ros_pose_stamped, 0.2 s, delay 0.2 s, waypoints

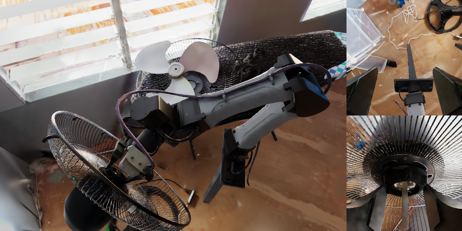R 331 -132 187, 53 77 -36, 81 -33 49, 57. L 276 356 305, 44 -1 -90, -1 -100 0, 87. Camera 157 12 756, 10 -51 -85, -98 -18 0
right_pose: {position: {x: 0.3305, y: -0.1317, z: 0.1872}, orientation: {x: -0.596, y: -0.568, z: -0.555, w: 0.116}}
right_gripper: {position: 0.0567}
left_pose: {position: {x: 0.2758, y: 0.3560, z: 0.3053}, orientation: {x: 0.974, y: -0.005, z: 0.227, w: 0.004}}
left_gripper: {position: 0.0870}

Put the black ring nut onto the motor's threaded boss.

right_pose: {position: {x: 0.3293, y: -0.1293, z: 0.1896}, orientation: {x: -0.736, y: -0.370, z: -0.492, w: 0.283}}
right_gripper: {position: 0.0348}
left_pose: {position: {x: 0.2757, y: 0.3560, z: 0.3054}, orientation: {x: 0.974, y: -0.006, z: 0.227, w: 0.004}}
